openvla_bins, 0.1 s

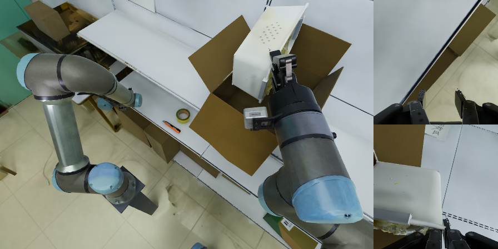R 196 -149 416, 2 -86 51, -31 -49 -81, 5. L -406 -128 1277, 4 38 93, 1 93 -38, 47. Camera 1172, 0 -49 -87

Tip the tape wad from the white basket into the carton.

128 126 127 134 125 138 0 128 128 128 128 128 128 134
